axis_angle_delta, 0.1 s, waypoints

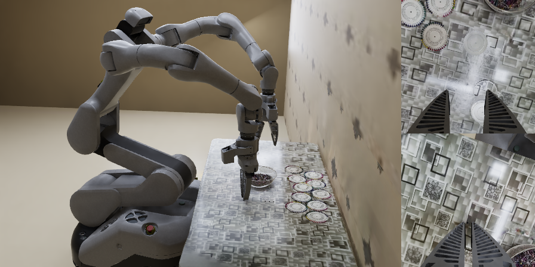R 499 -121 24, 0 1 -100, -53 84 1, 13. L 480 313 77, 0 0 -100, -88 -47 0, 79. Base. Camera 865 -1613 834, -32 88 -34, 94 35 0

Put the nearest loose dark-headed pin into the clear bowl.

right position: -0.1 0.0 -0.2; rotation: -0.88 0.03 0.48 0.3; gripper: 1.2
left position: 0.0 0.0 0.0; rotation: -0.30 0.64 0.70 0.9; gripper: 7.9
